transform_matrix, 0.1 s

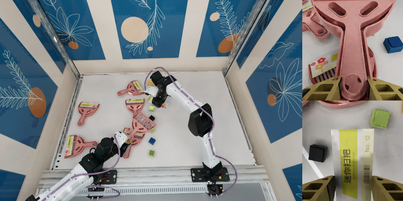R 405 -37 118, 15 17 -97, 89 -46 6, 39. L 178 145 80, 63 -58 -51, -68 -73 -1, 23. Camera -140 6 974, 55 0 -84, -2 -100 -1
right matrix: 0.435 0.888 0.151 0.405 0.873 -0.457 0.170 -0.037 0.220 0.059 -0.974 0.118; gripper: 0.039
left matrix: 0.369 -0.683 0.630 0.178 -0.357 -0.730 -0.583 0.145 0.858 -0.010 -0.513 0.080; gripper: 0.023

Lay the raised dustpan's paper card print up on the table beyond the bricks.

right matrix: 0.119 0.973 0.199 0.472 0.973 -0.154 0.172 -0.070 0.198 0.173 -0.965 0.087; gripper: 0.035
left matrix: 0.385 -0.684 0.620 0.177 -0.371 -0.730 -0.574 0.147 0.845 -0.008 -0.535 0.073; gripper: 0.000
